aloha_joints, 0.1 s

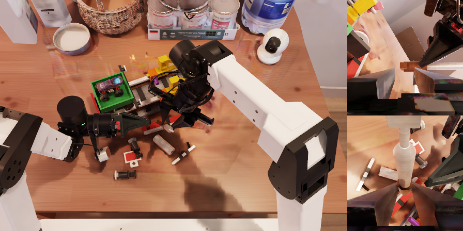R joints 32 121 110 -76 -26 54, 299 -2 135, -23 41 -88, 37 88 30, 20. L joints -16 114 36 70 69 127, 317 55 111, 12 -99 -6, -49 -11 87, 28. Camera 3 -4 784, 45 -2 -90, 2 -100 3
[-0.279, 1.984, 0.629, 1.223, 1.202, 2.216, 0.33, 0.564, 2.119, 1.916, -1.331, -0.462, 0.943, 0.23]

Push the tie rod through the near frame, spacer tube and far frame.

[-0.280, 2.002, 0.626, 1.237, 1.203, 2.197, 0.32, 0.564, 2.119, 1.916, -1.331, -0.462, 0.943, 0.09]
